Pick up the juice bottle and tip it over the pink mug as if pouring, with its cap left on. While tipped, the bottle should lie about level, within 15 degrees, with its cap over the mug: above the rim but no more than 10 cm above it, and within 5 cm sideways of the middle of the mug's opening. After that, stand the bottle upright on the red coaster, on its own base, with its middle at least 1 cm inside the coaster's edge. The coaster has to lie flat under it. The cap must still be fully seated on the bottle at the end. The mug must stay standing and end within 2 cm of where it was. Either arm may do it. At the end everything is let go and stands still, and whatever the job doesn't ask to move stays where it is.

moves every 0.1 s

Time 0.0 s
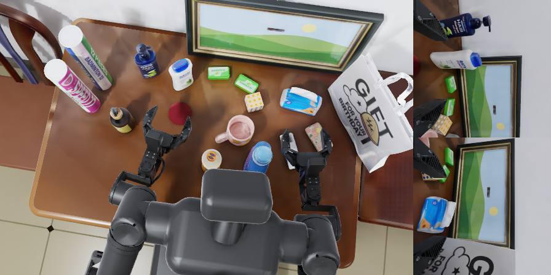C579 R578831325502524597600500498108e568809177 L472835342533527590594499466109e426809202

L500503493500504500500
L499506485499508500500
L497514471498512502500e467470491
L498517461498515502500e463462489
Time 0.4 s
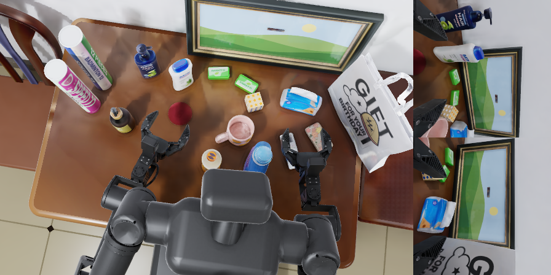C579 R578831325502524597600500498108e568809177 L473837334546526585588499453109e418801200

L502524450497517503500
L503525444497517503500
L507526442497518502500
L509527443497518502500
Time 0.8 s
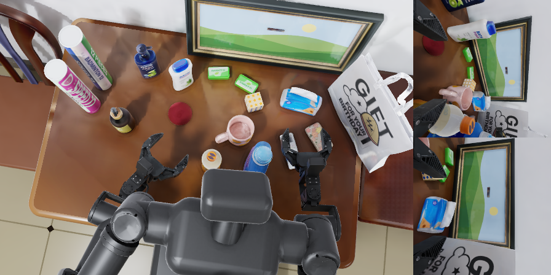C579 R578831325502524597600500498108e568809177 L476845312566530569573500431109e409788196

L514527445497518503500
L518527446497519503500
L522524460498518502500
L524522473498516502500
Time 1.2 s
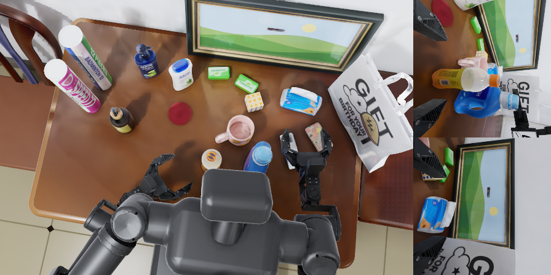C579 R578831325502524597600500498108e568809177 L484855293580534549552500415109e405785198

L521513489499512501500
L516508499500508500500
L508504502501504500500
L503502501
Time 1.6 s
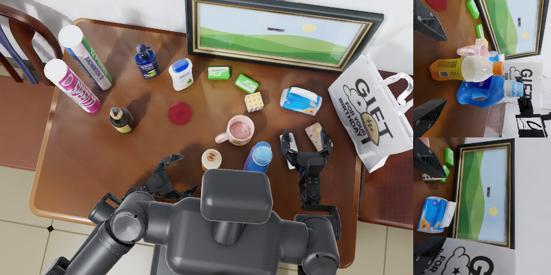C579 R578831325502524597600500498108e568809177 L489858291584535541543500410109e403789203

hold
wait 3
L506506503
L512512505
L521513510
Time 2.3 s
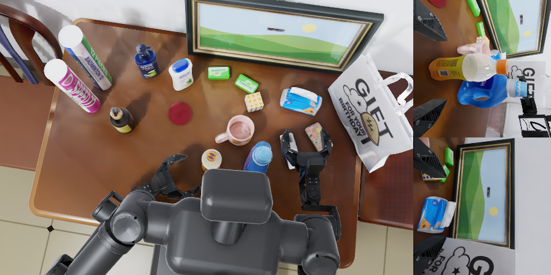C579 R578831325502524597600500498108e568809177 L492861292585535540543500410109e404792204

L528513514
L531511517
L532511517
L524508513500499499481
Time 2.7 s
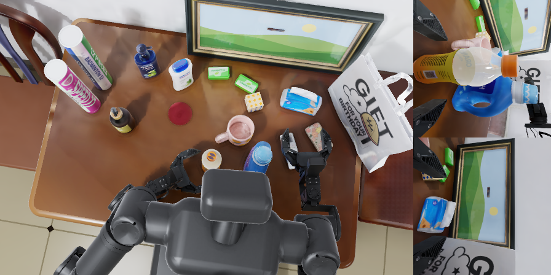C579 R578831325502524597600500498108e568809177 L503867297584536540543500410109e409803208

L517504509500499499481
L509503505500500500460
L504500503500500500460
L501500502500500500460
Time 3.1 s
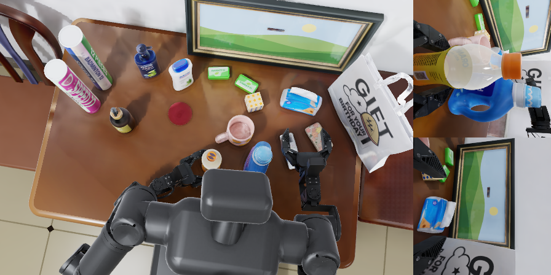C579 R578831325502524597600500498108e568809177 L507868300584535540543500410065e412806210

L501499501500500500473
L501499500500500500483
L500499500500500499483
L500491500500500499483
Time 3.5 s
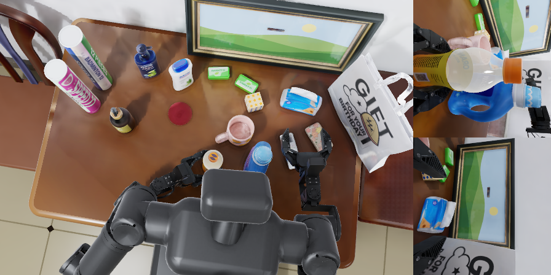C579 R578831325502524597600500498108e568809177 L507868300584536540543500410060e412806210

L500483500
L501473501
L501470501
L501480500
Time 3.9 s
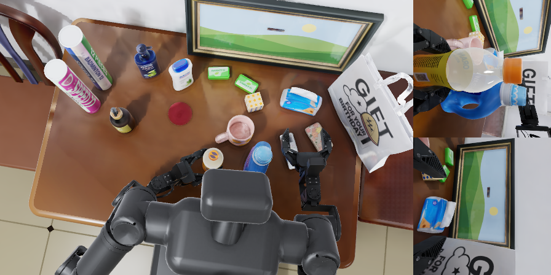C579 R578831325502524597600500498108e568809177 L508859300584535540543500410060e410803208

L500491500
hold
L500497501
L501498500
L501498500
L500498500
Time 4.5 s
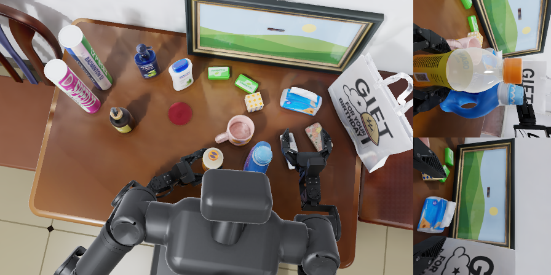C579 R578831325502524597600500498108e568809177 L508858300584535540543500410060e410803208

hold
hold
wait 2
L492496504500499500490
L484492508500498500490
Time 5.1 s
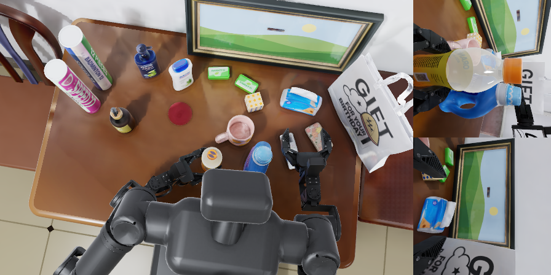C579 R578831325502524597600500498108e568809177 L506857301584535541544499410060e409802208

L478489522502493502490
L476488534504489504490
L483488544511488508490
L490490548516488512490
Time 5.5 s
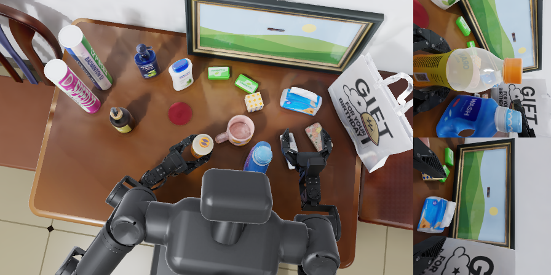C579 R578831325502524597600500498108e568809177 L497853315574537557556514418059e410803208

L498491543518491514490
L503493537519493515490
L506494533518494516490
L507496530517495517490
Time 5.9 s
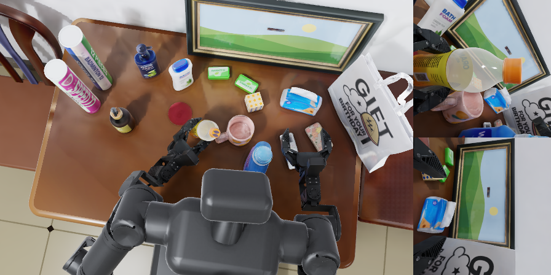C579 R578831325502524597600500498108e568809177 L497851329560535572557544431059e414809212

L508495529518495517490
L509496528518495517490
L511497525517496518490
L511497524516496518490
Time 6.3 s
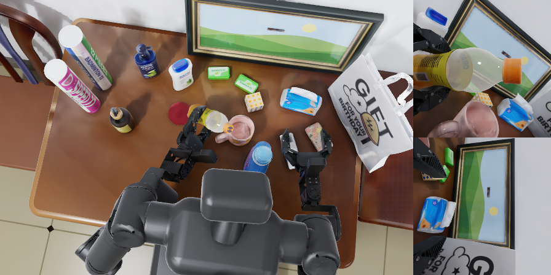C579 R578831325502524597600500498108e568809177 L500849342544528585542578453059e420818220

L511496522516496518490
L510497521516497519490
L510497518516497520490
L509497516516497520490
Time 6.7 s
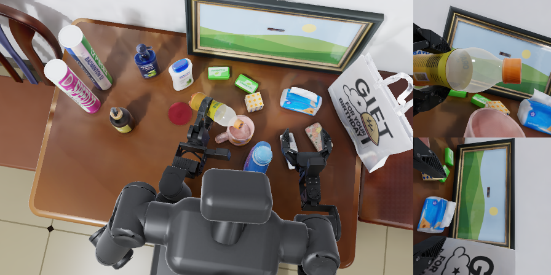C579 R578831325502524597600500498108e568809177 L503847350533517593518595476059e427823227

L509498511514498517490
L506499508513499516490
L503499505509499512490e501504514
L501500503506499508490e498502512
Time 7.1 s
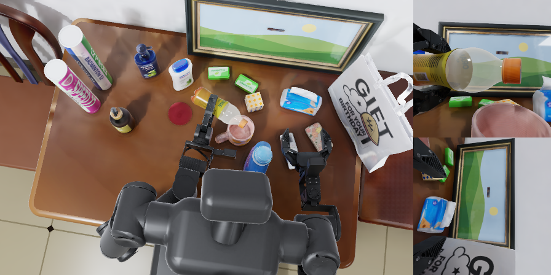C579 R578831325502524597600500498108e568809177 L505847353529509595499600491059e430826232

L502498502504500505490
L501500501
hold
hold
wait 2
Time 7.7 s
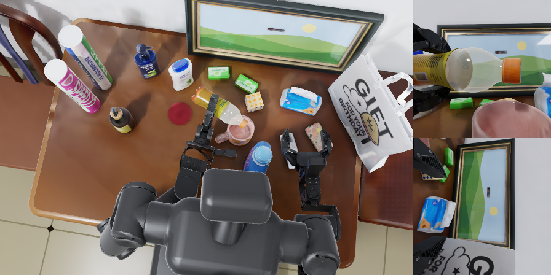C579 R578831325502524597600500498108e568809177 L506847353529507595496600494059e430826234

hold
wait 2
L499500500498500496490
L499500500495500493490
L498500500492500489490
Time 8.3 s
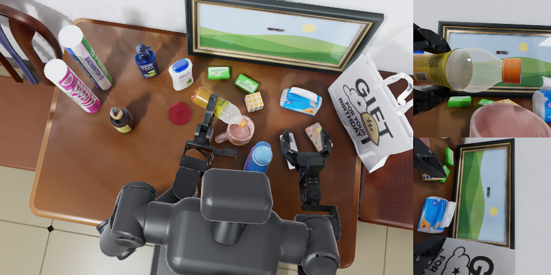C579 R578831325502524597600500498108e568809177 L505847353530510595503599488059e429826233

L497501500489500485490
L494501500487500482490
L493500500486499481490
L491500500486499481490
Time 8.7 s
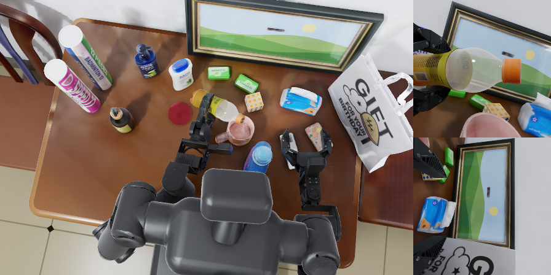C579 R578831325502524597600500498108e568809177 L504849353533521592528591469059e428825231

L491500500486499480490e492496495
L488500501486498480490e491495495
L487499501486498480490
L486499500487499480490
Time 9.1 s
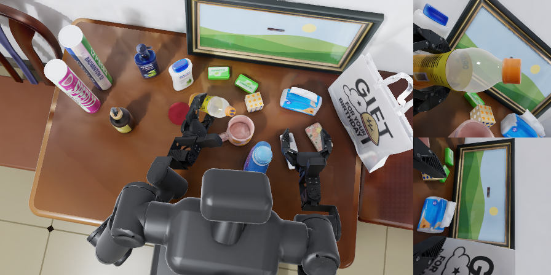C579 R578831325502524597600500498108e568809177 L500850352539530587553569451059e425823228

L484498501487498480490
L482499501486498480490
L483497501487498480490
L479498501487497480490e496496494
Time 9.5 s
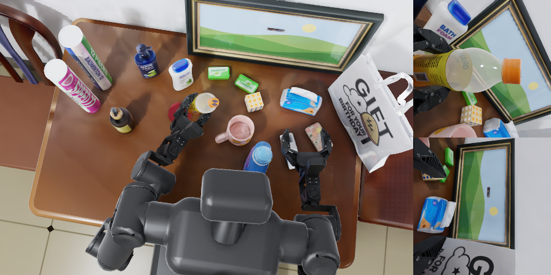C579 R578831325502524597600500498108e568809177 L494851352547535581571538441059e426822224

L478498501487497479490e495496496
L472501502488497481490
L467504502488496481490
L466516502491495486490
